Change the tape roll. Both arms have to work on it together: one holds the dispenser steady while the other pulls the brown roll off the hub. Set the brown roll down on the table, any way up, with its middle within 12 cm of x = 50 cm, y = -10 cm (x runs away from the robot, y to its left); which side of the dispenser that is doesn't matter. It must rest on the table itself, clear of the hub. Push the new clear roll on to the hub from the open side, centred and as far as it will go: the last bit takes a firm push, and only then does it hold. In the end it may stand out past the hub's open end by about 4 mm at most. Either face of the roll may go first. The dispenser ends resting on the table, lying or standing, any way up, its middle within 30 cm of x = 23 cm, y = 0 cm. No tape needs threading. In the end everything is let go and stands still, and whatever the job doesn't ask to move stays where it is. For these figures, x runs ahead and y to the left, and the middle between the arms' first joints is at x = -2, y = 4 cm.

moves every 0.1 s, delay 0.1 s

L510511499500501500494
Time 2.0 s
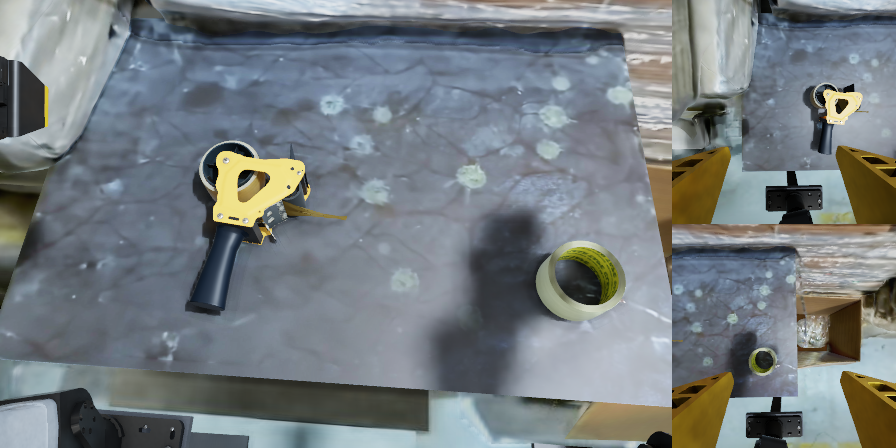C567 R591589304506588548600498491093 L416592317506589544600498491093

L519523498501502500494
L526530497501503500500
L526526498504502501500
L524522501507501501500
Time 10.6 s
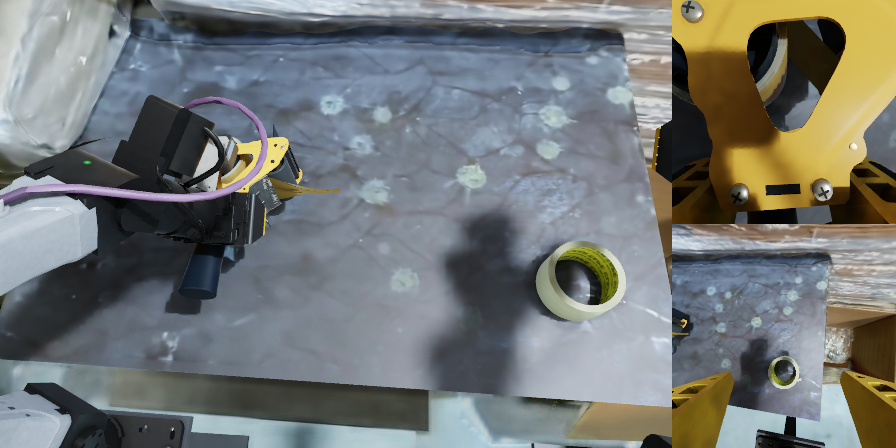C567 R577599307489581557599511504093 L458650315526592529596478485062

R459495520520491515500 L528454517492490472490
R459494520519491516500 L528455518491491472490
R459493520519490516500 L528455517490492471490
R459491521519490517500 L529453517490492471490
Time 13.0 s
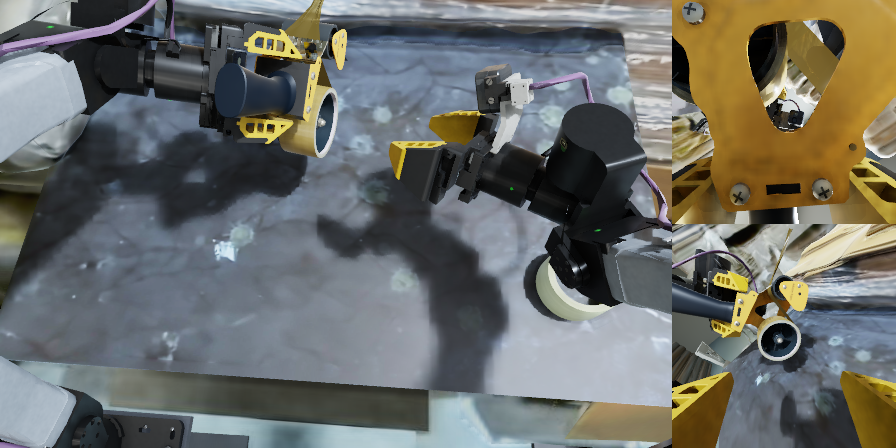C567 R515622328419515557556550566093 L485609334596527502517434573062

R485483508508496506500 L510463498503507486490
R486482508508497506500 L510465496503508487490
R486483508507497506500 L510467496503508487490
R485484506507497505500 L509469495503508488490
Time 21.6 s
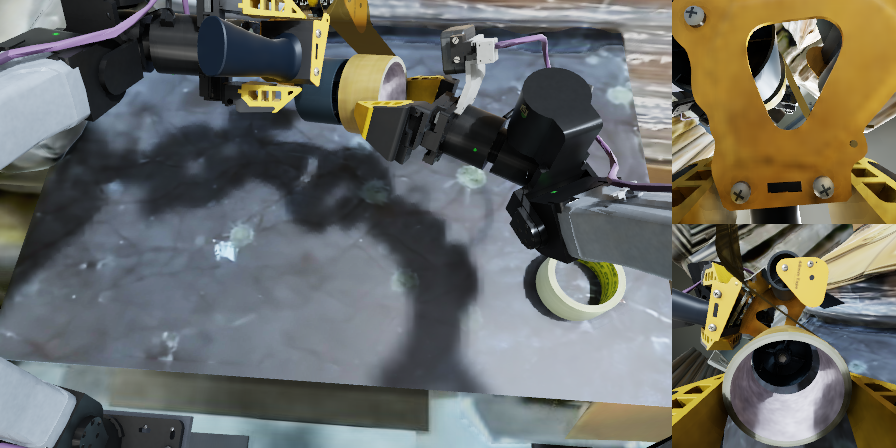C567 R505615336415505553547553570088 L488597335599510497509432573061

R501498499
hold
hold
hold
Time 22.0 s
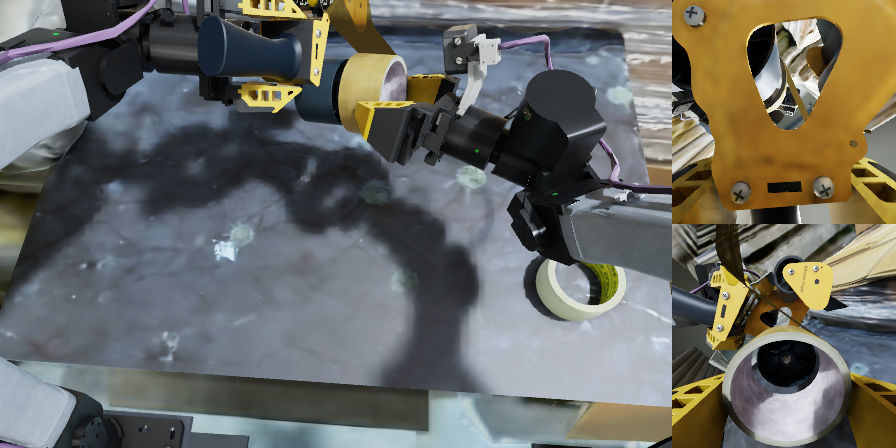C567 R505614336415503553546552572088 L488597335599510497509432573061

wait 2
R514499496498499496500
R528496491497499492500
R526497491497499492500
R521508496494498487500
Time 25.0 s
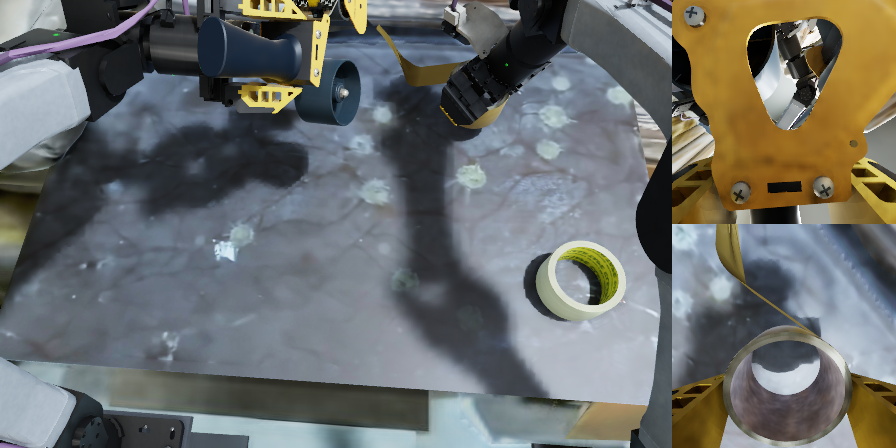C567 R543650362480594528576497564088 L488597335599510497510432573061

R499535487491498496500
R499537487491498496500
R499538487491498496500
R499536487491498496500
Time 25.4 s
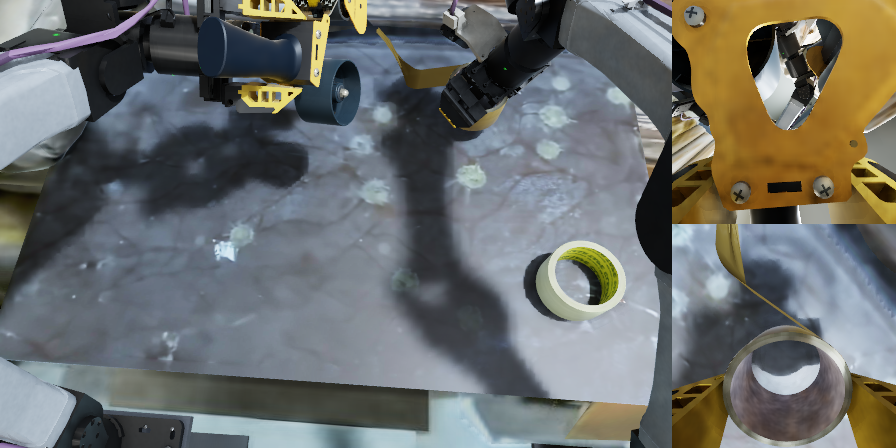C567 R543652362480594528576497564088 L488597335599510497510432573061

R499533488491498496500
R499532487490498496500
R499531487490498496500
R499530487490498496500
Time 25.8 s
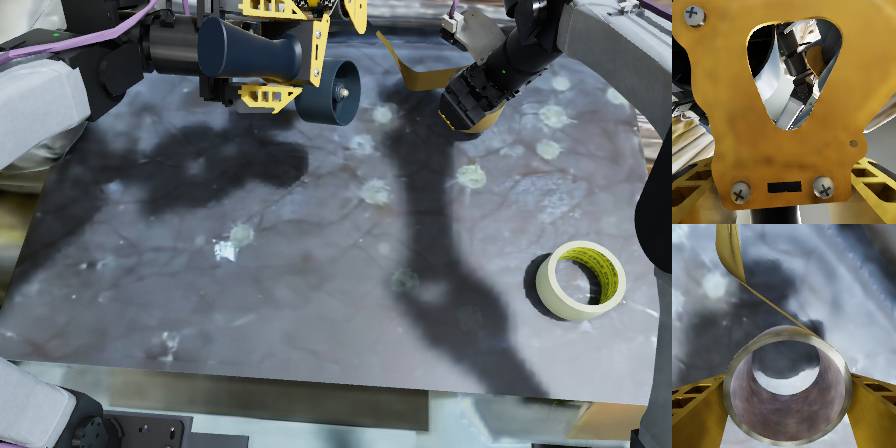C567 R543653363480594528576497565088 L488597335599510497510432573061

R499528487491498496500
R499523488492498496500
R500513490494499497500
R501504493496499498500
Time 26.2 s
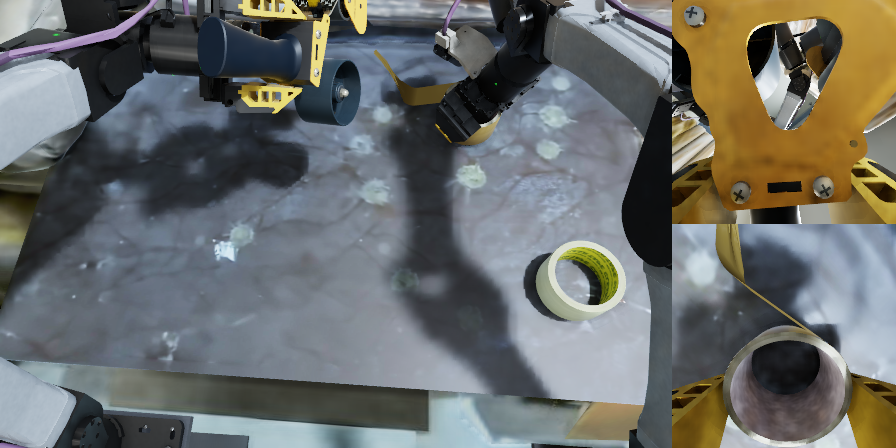C567 R542660361482596523575498566088 L488597335599510497510432573061

R502500496
R502500496
R501500498
hold
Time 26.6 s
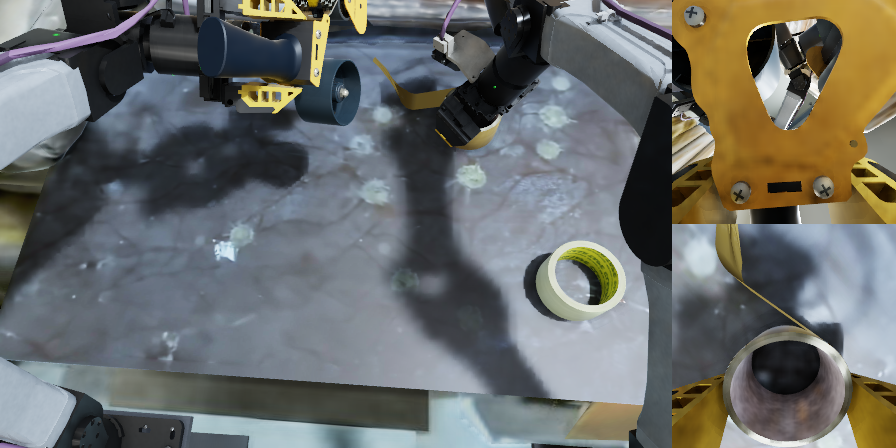C567 R542660360483596521575499566088 L488597335599510497510432573061

hold
hold
R500501501500501500514
R500501501500501500506
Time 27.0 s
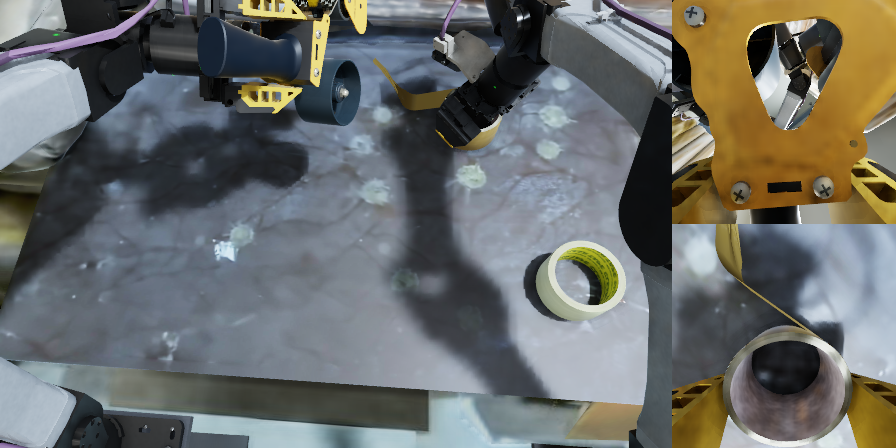C567 R542660359483597520575499567088 L488597335599510497510432573061

hold
R500499502
R500498503
R500498503
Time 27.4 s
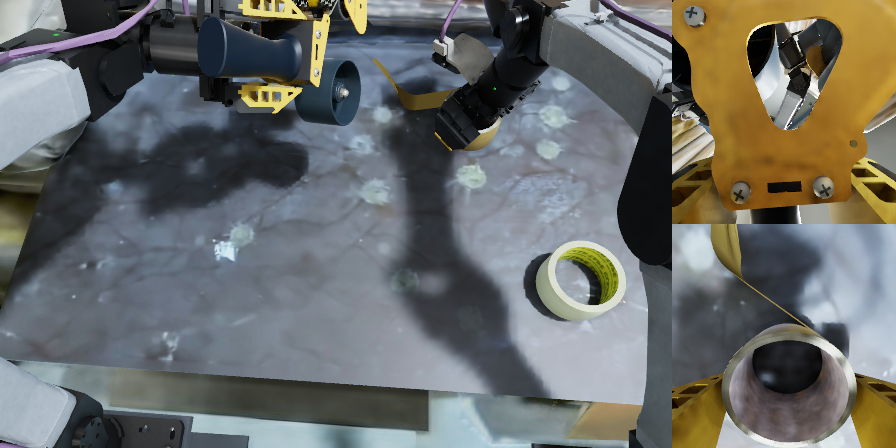C567 R543661359484597519575500567093 L488597335599510497510432573061

R500487503
R500476502
R500467501
R501464498
R506462478500502500500
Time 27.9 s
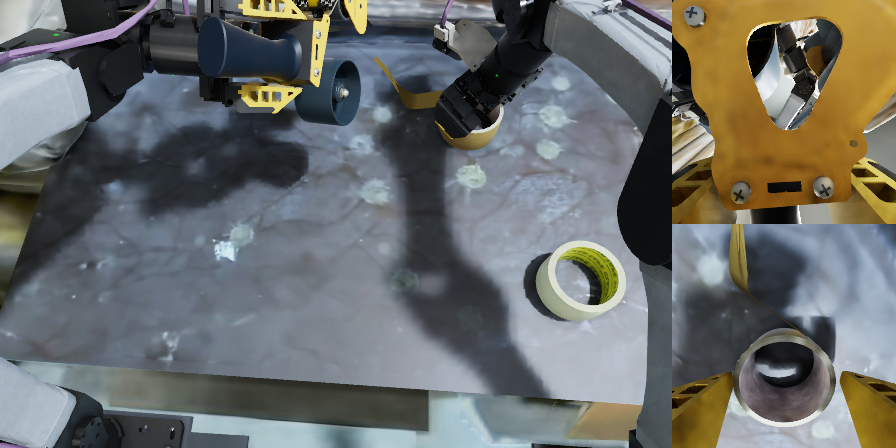C567 R542655361483596521575498566093 L488597335599510497510432573061

R510462460500504501500
R513469447500507501460
R512468453506510502460
R511476461509512503461
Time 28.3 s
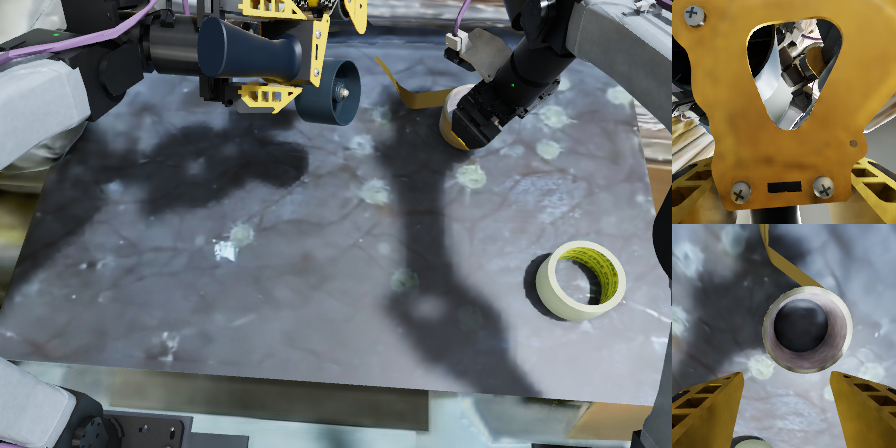C567 R545649348485598516577502564064 L488597335599510497510432573061

R508484477509510503481
R508488480509510503490
R508489477510511503500
R510489466510512503500
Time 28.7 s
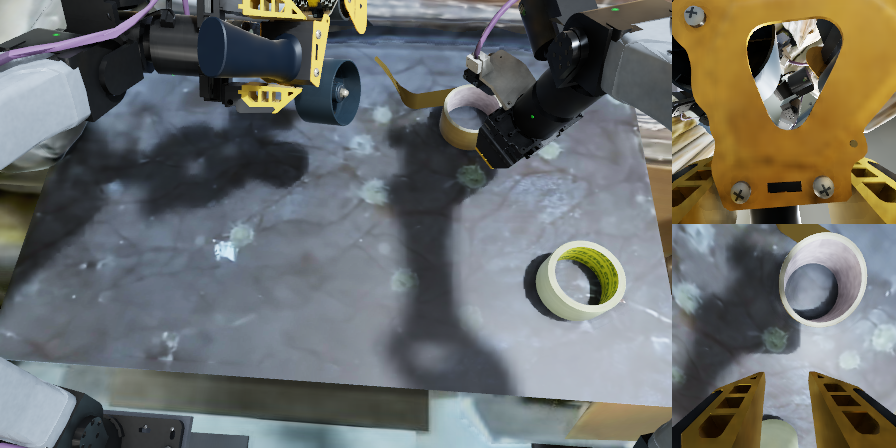C567 R548648336485597519582501557035 L488597335599510497510432573061

R507485477510510503500
R507484480511510503500
R508488477511511503500
R511492464509512503500
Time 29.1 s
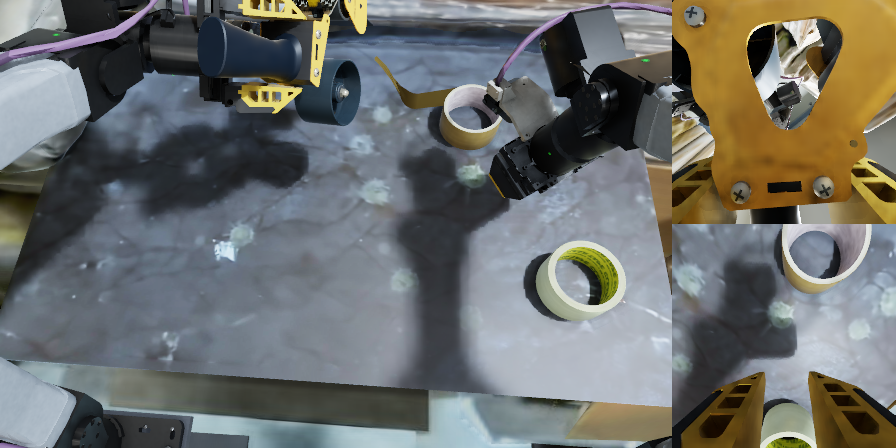C567 R551647325486596524587500550034 L488597335599510497510432573061

R509490475508510502500
R508489477509510502500
R509492474509510503500
R510496464508511503500
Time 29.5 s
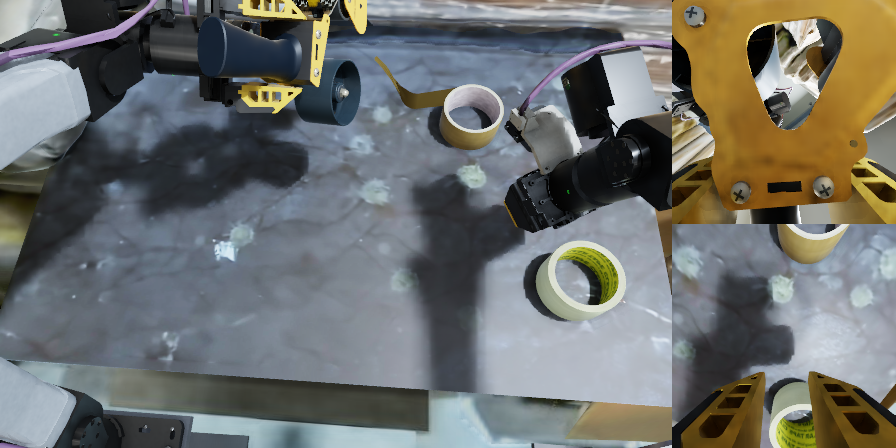C567 R554646315488595529591499542034 L488597335599510497510432573061

R508494473508509502500
R506493480508509502500
R505496482507508502500
R506498481506507502500
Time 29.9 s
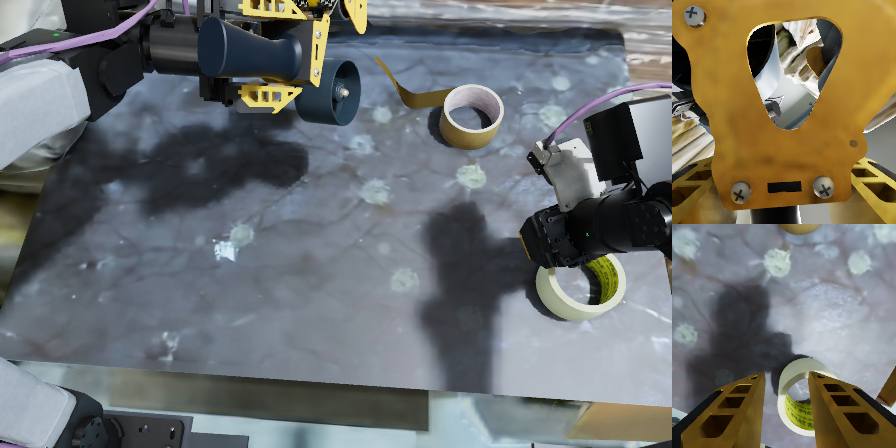C567 R557645305489594533594499534034 L488597335599510497510432573061

R505497483506506502500
R504497487505506501500
R504499488505505501500
R504500488504504501500
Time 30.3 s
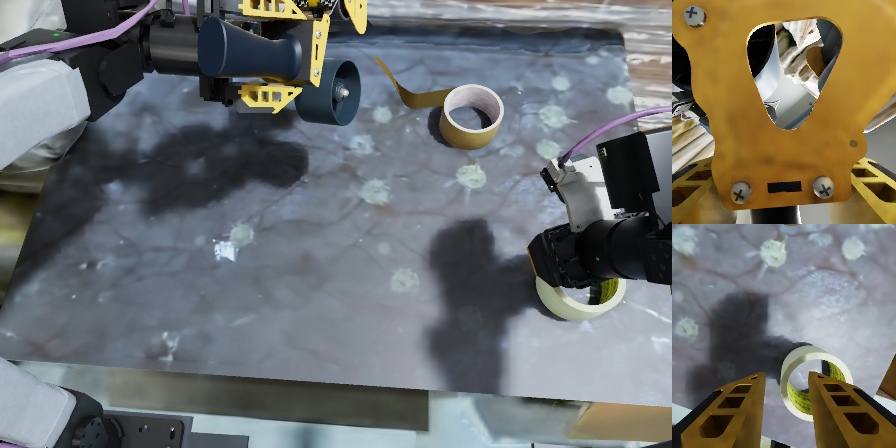C567 R558645300490593536596499529034 L488597335599510497510432573061

R504500488503504501500
R503499489503504501500
R504500488503504501500
R504502488502503500500
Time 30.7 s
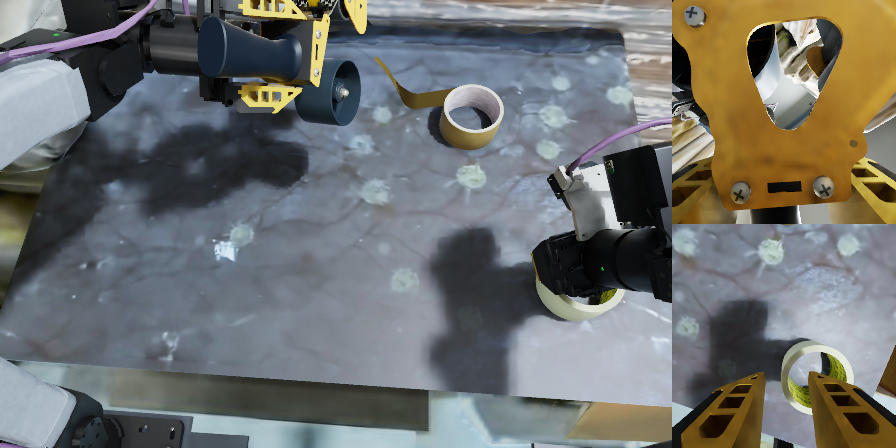C567 R559644298490592538596499527034 L488597335599510497510432573061

R503502490
R502502493
R501502494
R502502494
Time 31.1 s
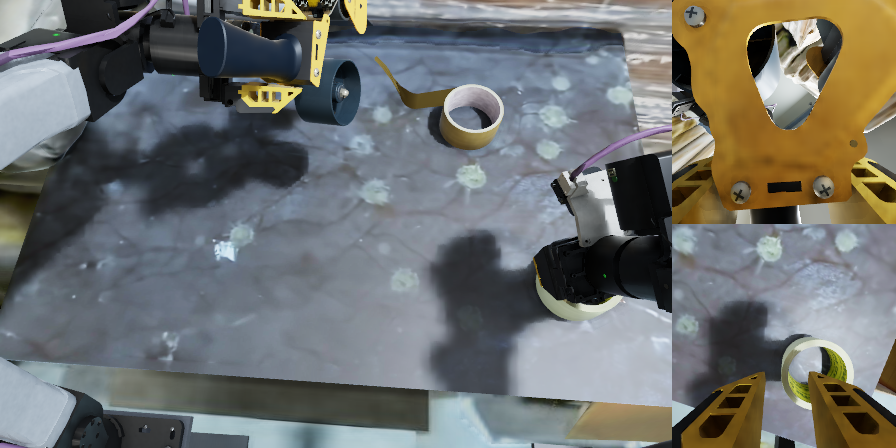C567 R559644297491592539597499526034 L488597335599510497510432573061

R502502494
R501501496
hold
hold
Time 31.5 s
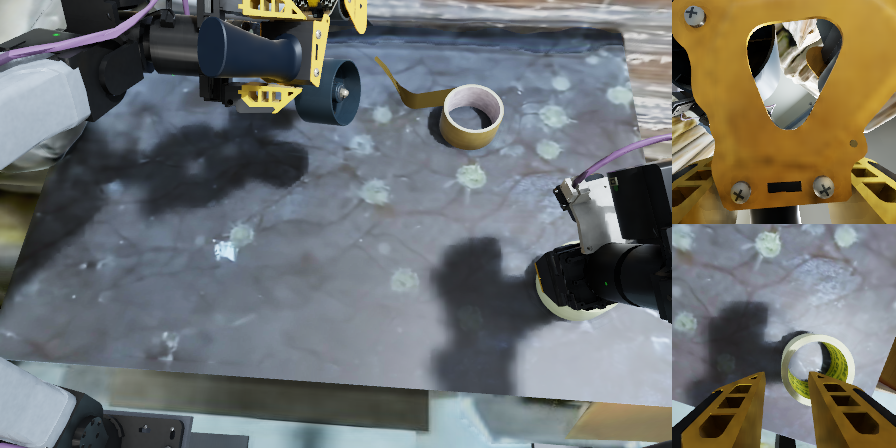C567 R560645295491592539597499525034 L488597335599510497510432573061

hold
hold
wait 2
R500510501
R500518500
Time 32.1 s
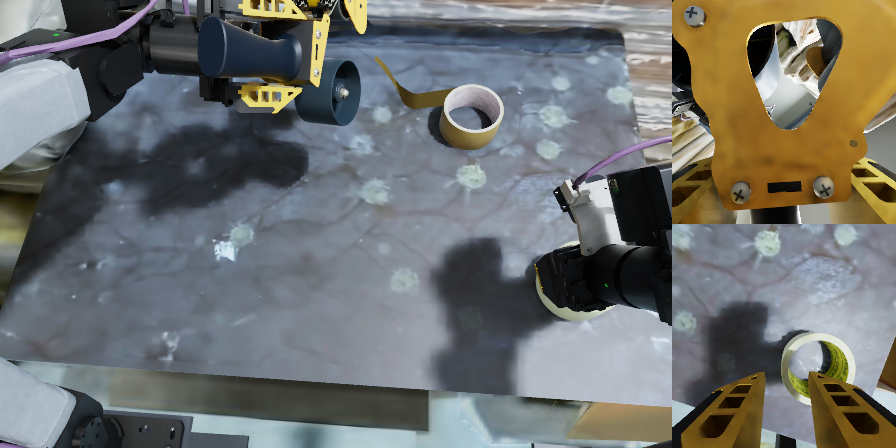C567 R560645295492592539597499524034 L488597335599510497510432573061

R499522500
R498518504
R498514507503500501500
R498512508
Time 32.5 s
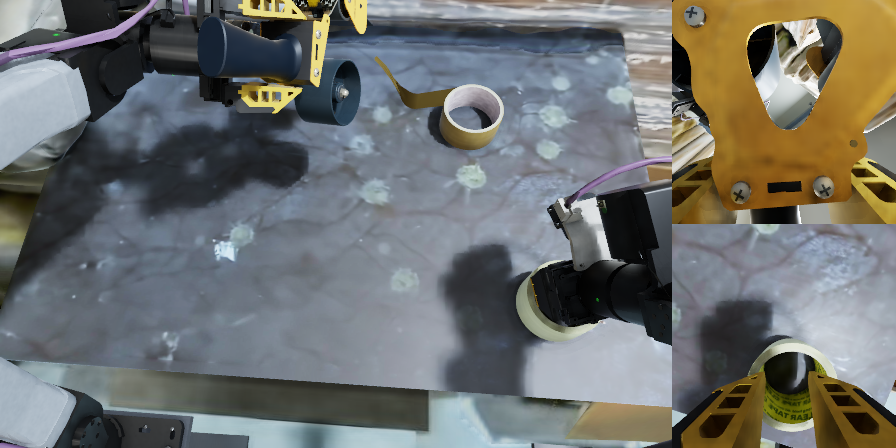C567 R560652293492592538597499525034 L488597335599510497510432573061

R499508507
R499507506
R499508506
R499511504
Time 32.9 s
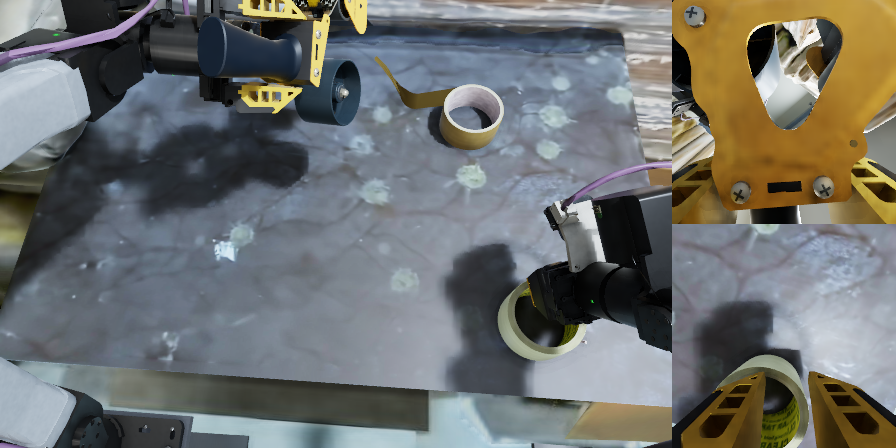C567 R560654294491591540597499525034 L488597335599510497510432573061

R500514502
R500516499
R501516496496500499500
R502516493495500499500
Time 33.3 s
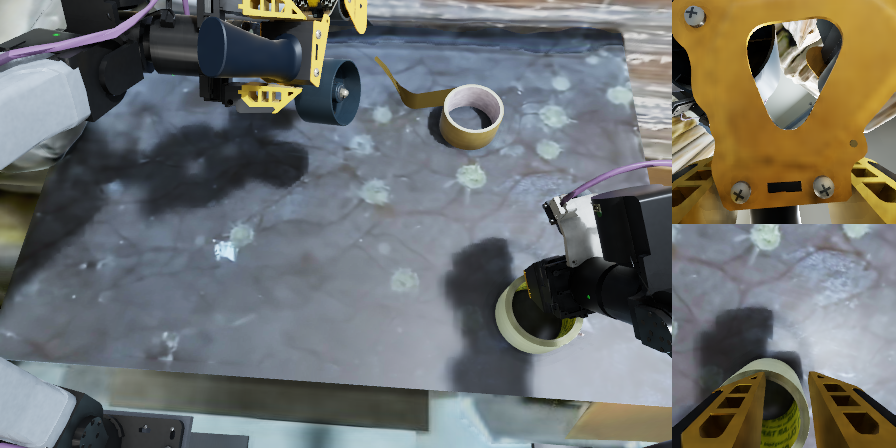C567 R559654296490589545597499524034 L488597335599510497510432573061

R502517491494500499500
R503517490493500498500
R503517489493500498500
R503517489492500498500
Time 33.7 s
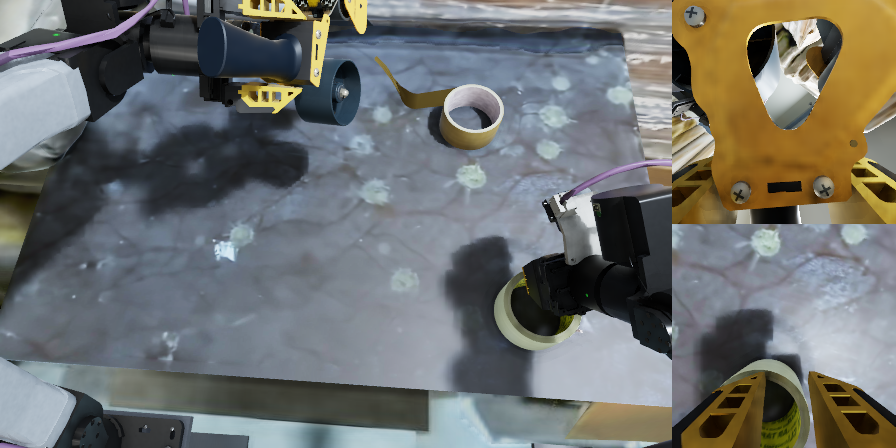C567 R559654297490588546597499524034 L488597335599510497510432573061

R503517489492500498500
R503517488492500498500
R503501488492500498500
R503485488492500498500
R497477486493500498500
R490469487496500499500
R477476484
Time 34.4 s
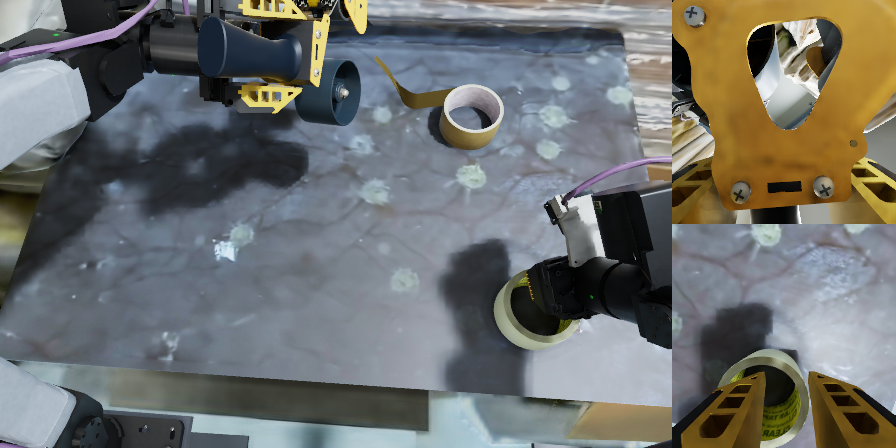C567 R558650294491590542597499525034 L488597335599510497510432573061

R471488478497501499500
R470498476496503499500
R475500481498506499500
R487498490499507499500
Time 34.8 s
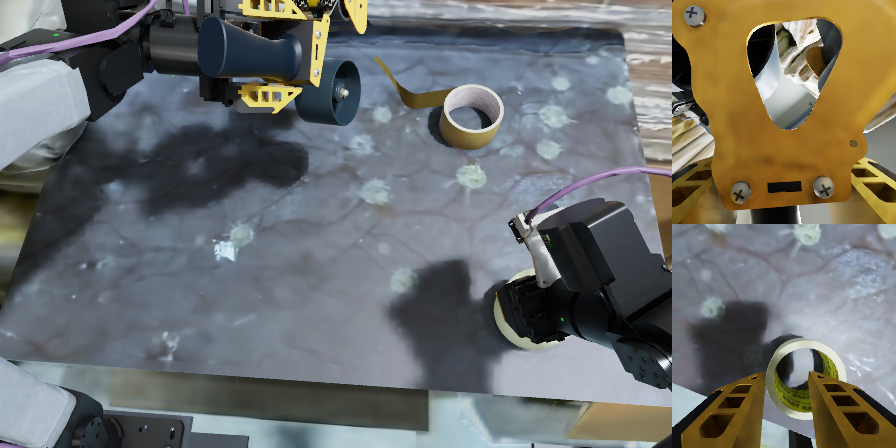C567 R547647287488591540595499531034 L488597335599510497510432573061

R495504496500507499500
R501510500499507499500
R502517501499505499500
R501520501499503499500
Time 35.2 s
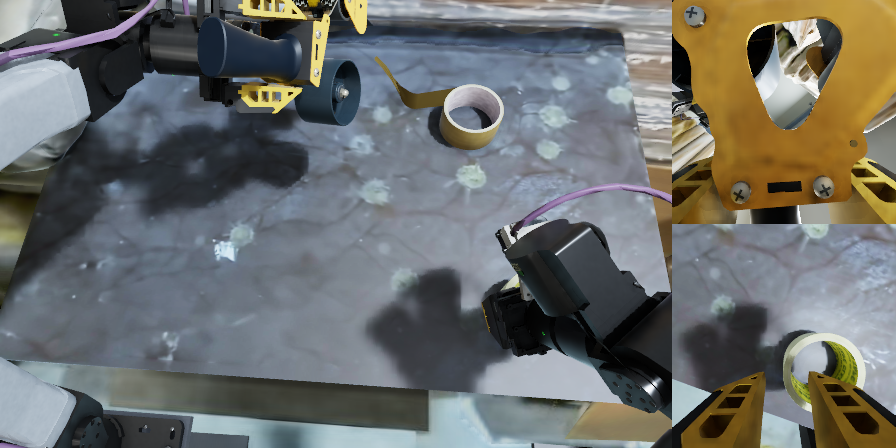C567 R544648285490591540597499526034 L488597335599510497510432573061

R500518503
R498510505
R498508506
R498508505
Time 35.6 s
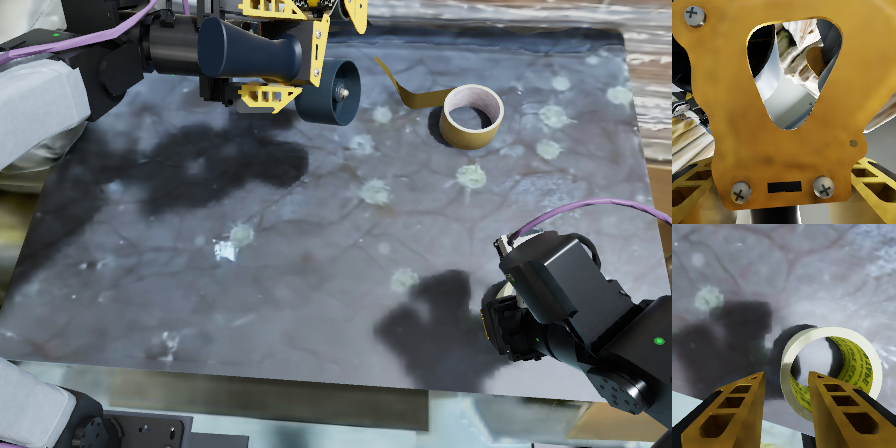C567 R545653284491592539597499525034 L488597335599510497510432573061

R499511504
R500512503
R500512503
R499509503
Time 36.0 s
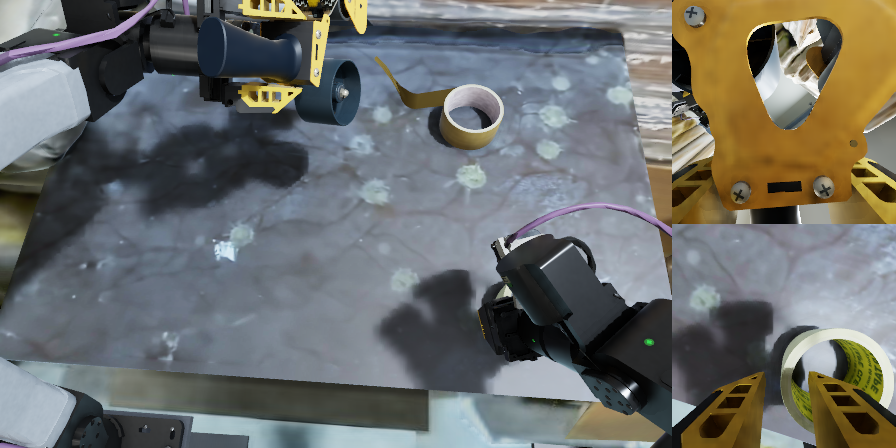C567 R545656284491591539597499524034 L488597335599510497510432573061

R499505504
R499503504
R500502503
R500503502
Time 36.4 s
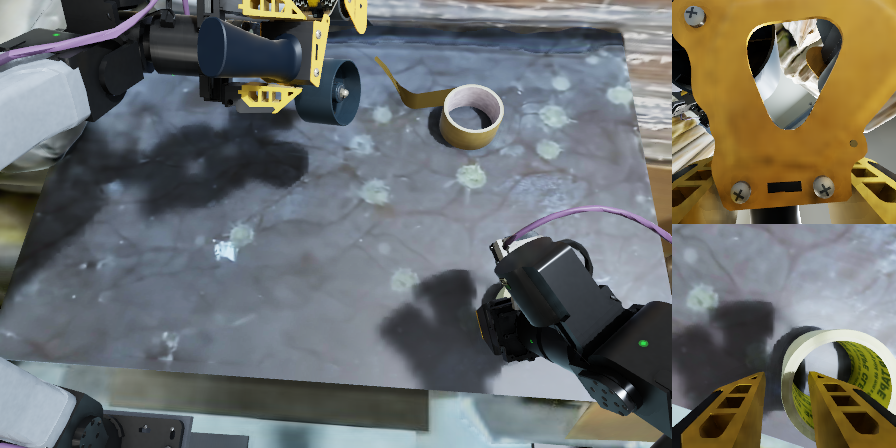C567 R544657285490591540597500524034 L488597335599510497510432573061

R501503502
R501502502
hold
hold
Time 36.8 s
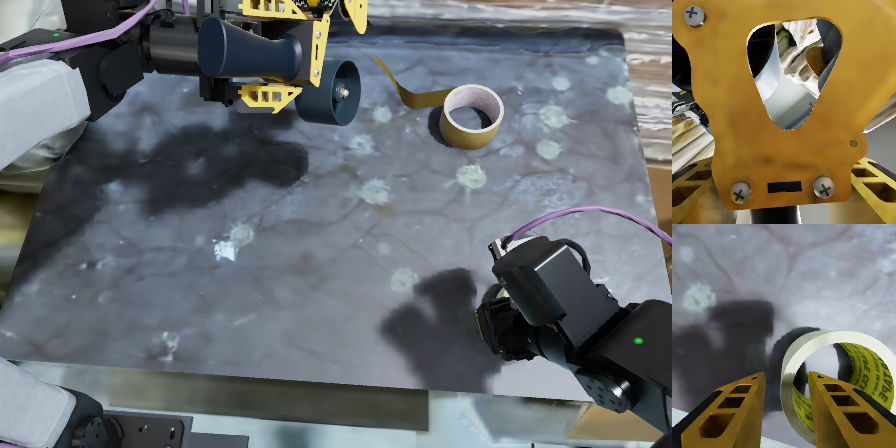C567 R544658285491591540597499524034 L488597335599510497510432573061

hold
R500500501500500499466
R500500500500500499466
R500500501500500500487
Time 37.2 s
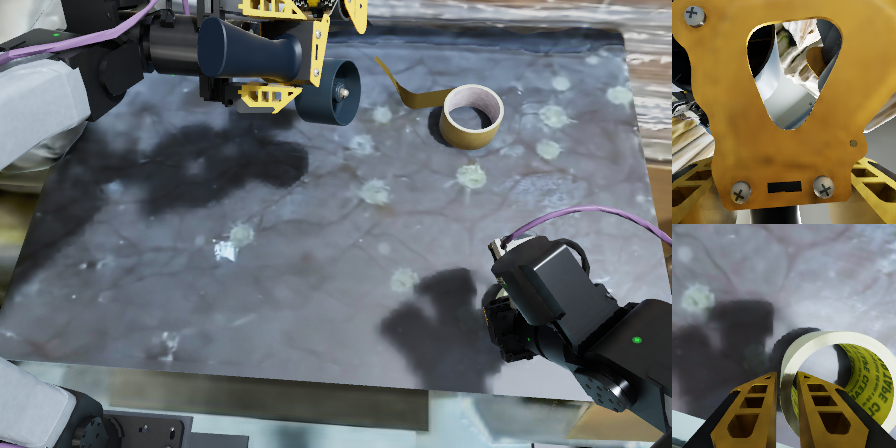C567 R545658285491591540597499524013 L488597335599510497510432573061

R500500500500500500489
R500499500500500500489
R500500500500499500489
R498479503501500504490
R496458506502500509490
R490450513504500517490
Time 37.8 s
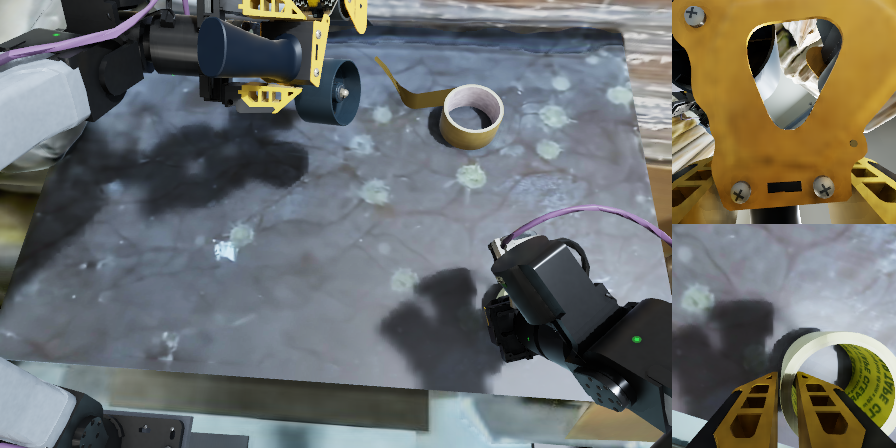C567 R545657285491591540597499523012 L488597335599510497510432573061

R484450519506499524490
R480462519505497526490
R476467521505495527490
R469461528509494530490
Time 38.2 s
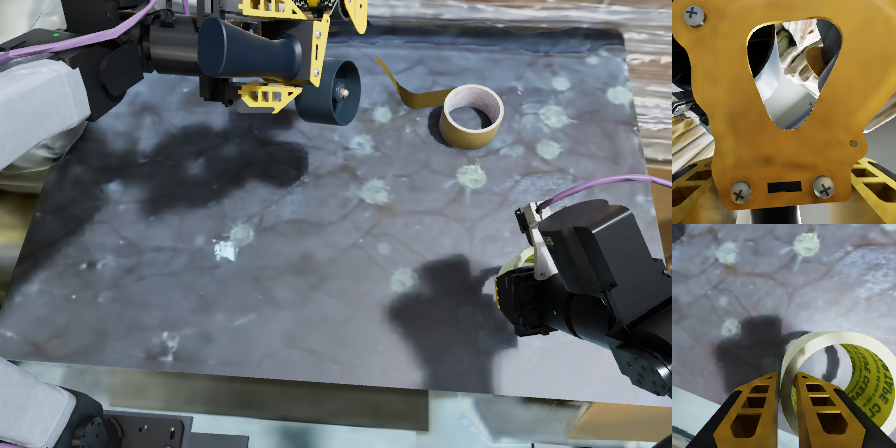C567 R544646291478587544597516518012 L488597335599510497510432573061

R466454534512494533490
R464451537513494533490
R464449538513495534490
R464447538514495535490
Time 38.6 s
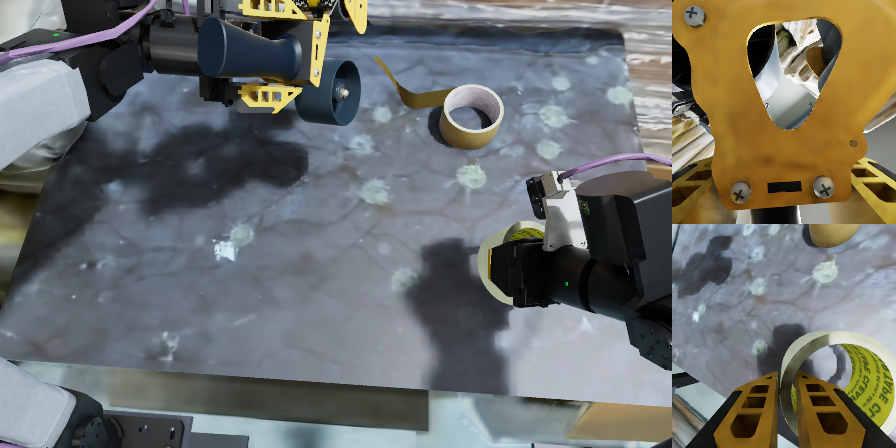C567 R539641298458578547591538518012 L488597335599510497510432573061

R466445538514496535490
R467443538515496535490
R467442537515496535490
R469440536516496535490
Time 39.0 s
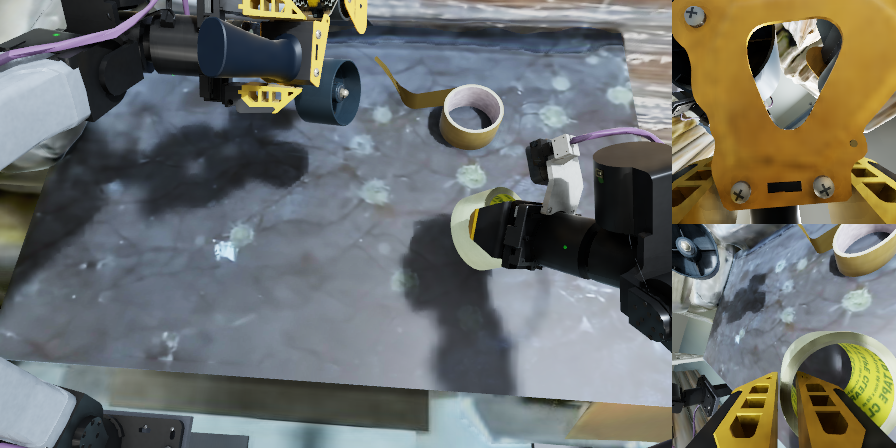C567 R532634308441561552578560519011 L488597335599510497510432573061

R470439535516496535490
R472439534516496535490
R474439532516496535490
R476438530517497534490
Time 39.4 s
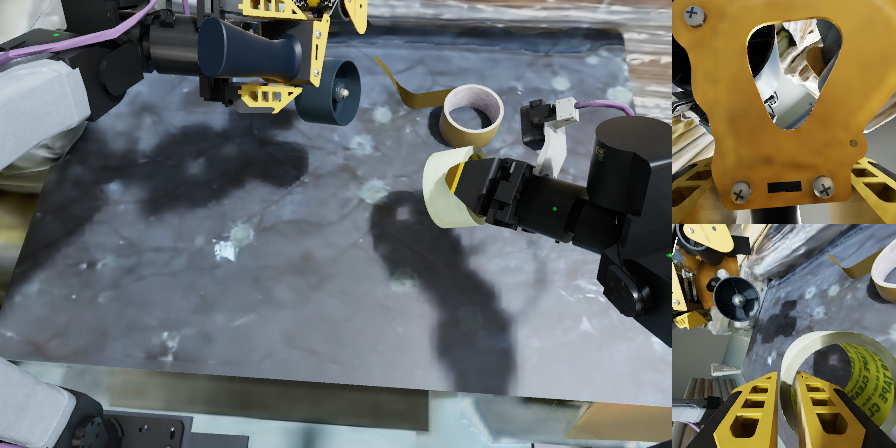C567 R526626317429542557561576521011 L488597335599510497510432573061

R477436528518497534490
R477436526519497534490
R477436524519496534490
R472440519520496531490
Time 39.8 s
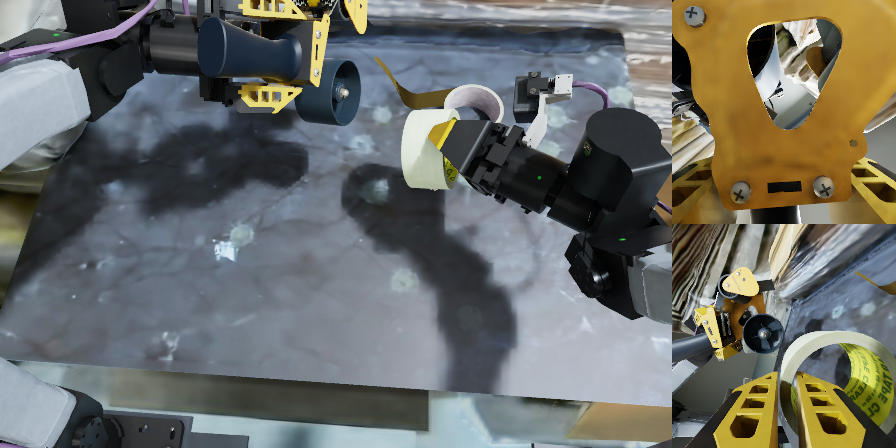C567 R522620327424518562540589522011 L488597335599510497510432573061

R472443515521497528490
R479448508519498522490
R484456506517499516490
R487460505515500511490
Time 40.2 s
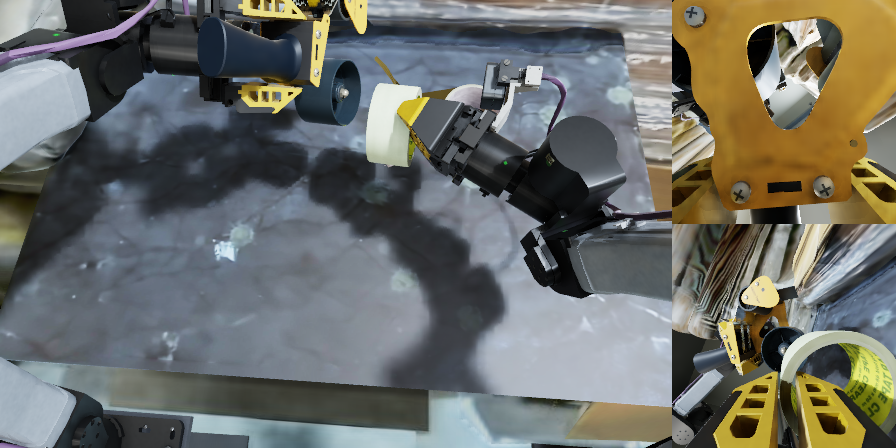C567 R512616333421496561517594528011 L488597335599510497510432573061

R489466504513500508490
R489472502511499505490
R490475503510499504490
R492477502509499504490
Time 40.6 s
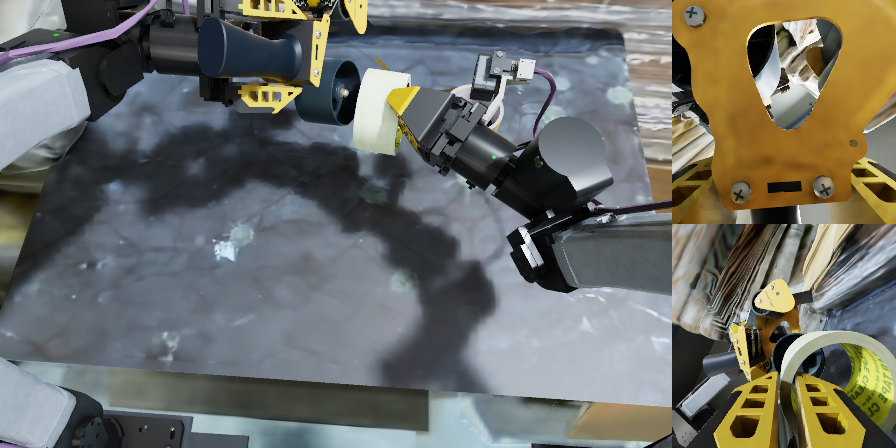C567 R509612335422490561513594532011 L488597335599510497510432573061

R491477501509499504490
R492478500508499504490
R491476500508499504490
R492475500508499503490
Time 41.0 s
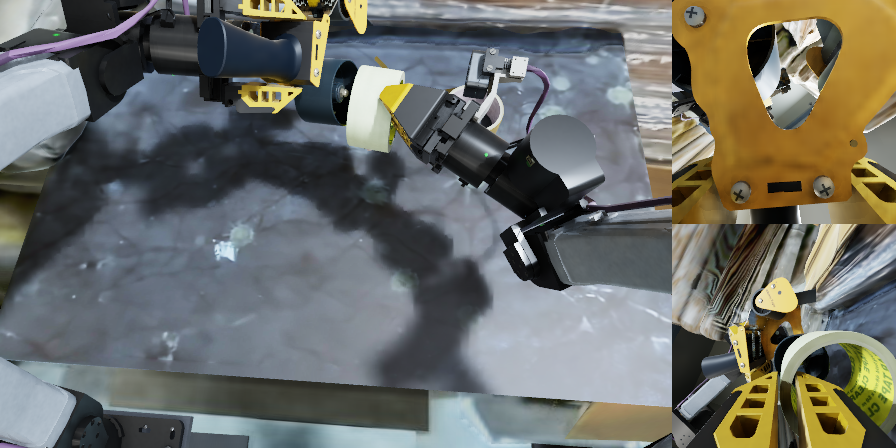C567 R508612335422489561512594533011 L488597335599510497510432573061

R493474499508499503490
R493475499508499503490
R494476499507499503490
R495476499507499503490
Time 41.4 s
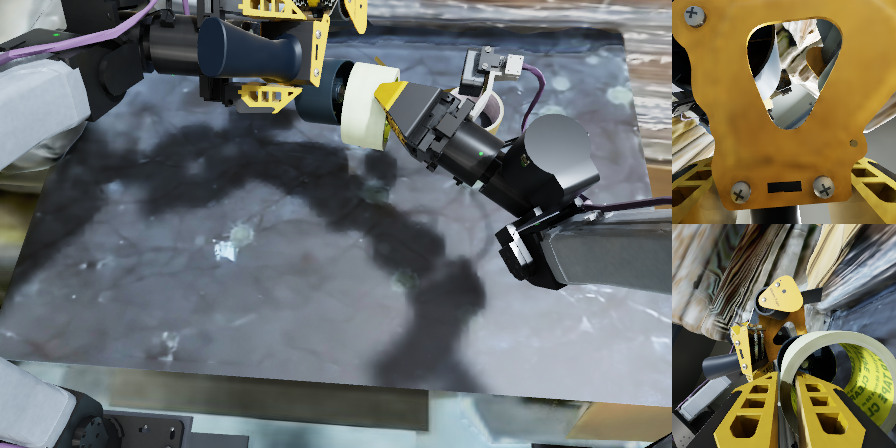C567 R506611335422488562512593534011 L488597335599510497510432573061

R496477499507498502490
R496477498507498502490
R496477498508498502490
R496477498508498503490
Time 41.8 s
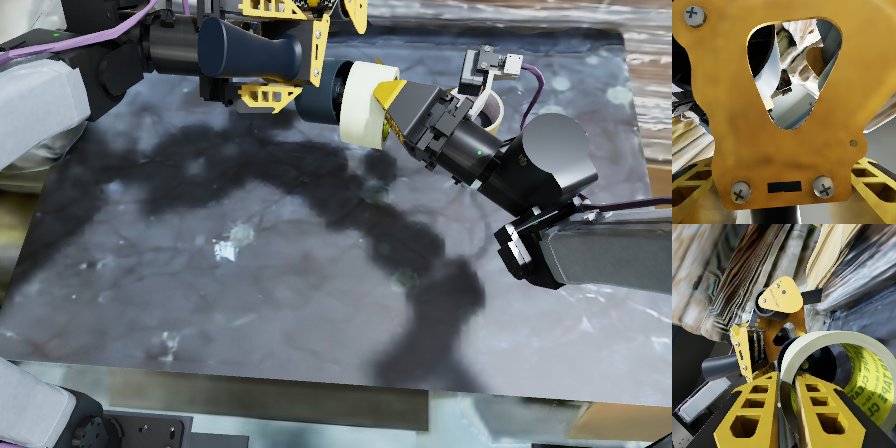C567 R506611336422488562512594533011 L488597335599510497510432573061

R496478497507498502490
R498483496506498502490
R499486496505498501490
R500487496505499501490
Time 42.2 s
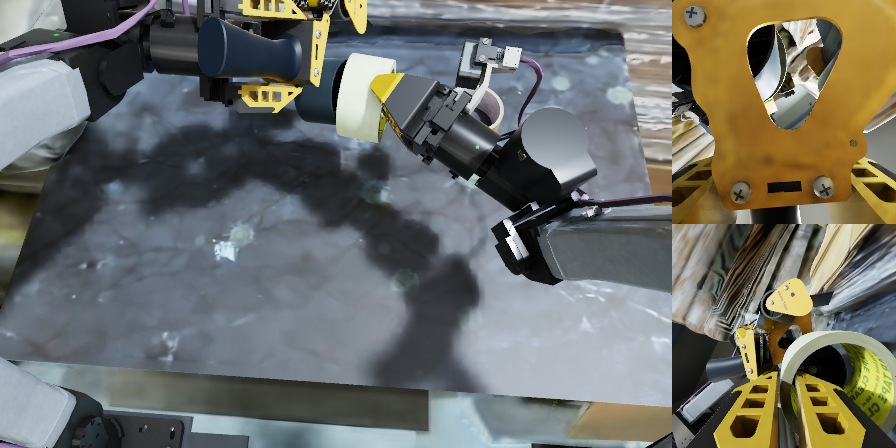C567 R505608336422486561511593535011 L488597335599510497509432573061

R500488497505499501490
R500491497504500501490
R500495499
R501495499
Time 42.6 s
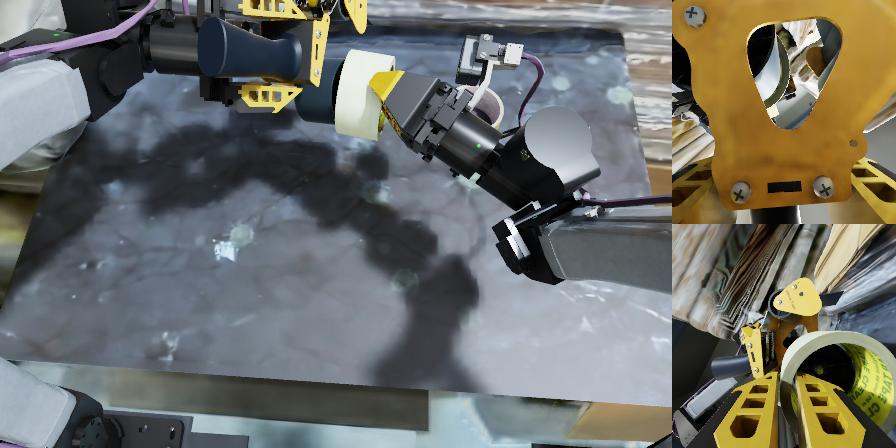C567 R505606335422484560510592538011 L488597335599510497509432573061

R501495499
R501495499
R501496499
R500496499
R500496499
R500496499
R500496499
R500496499
R500497499
R500497499
R500496499
R498496500500501497490
R495496500499503494490
R495496500499503493490
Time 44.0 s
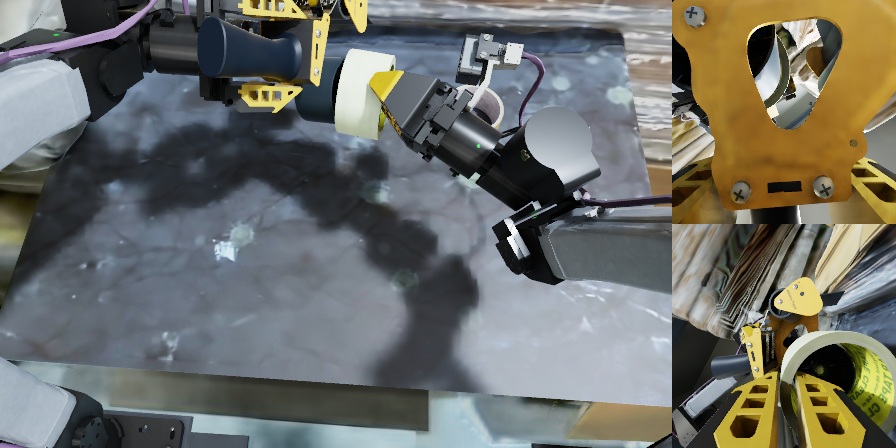C567 R505606335422484560512592539011 L488597335599510497509431572061

R493497502498504491490
R491497503497504490490
R492498504497503491490
R492499504497504490490
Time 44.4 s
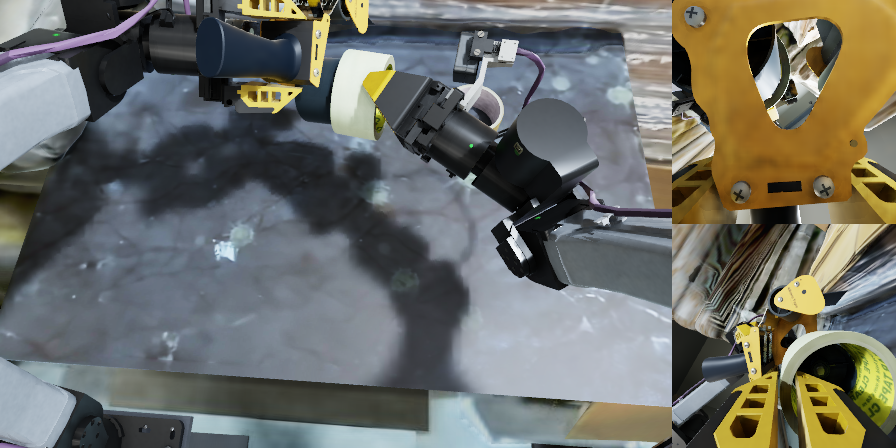C567 R503605335423491563520591537011 L488597334599510496510431572061

R491499505497504490490
R492499505497504491490
R491500506496504491490
R491500506496504491490
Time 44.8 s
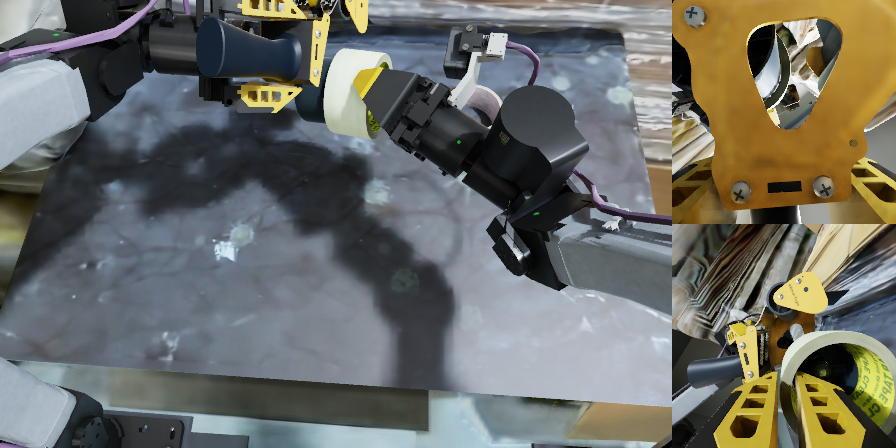C567 R501605335425498567529589535011 L488597335599510496510431572061

R491501505496503491490
R492501505497502493490
R491502505497501494490
R492502505498501495490
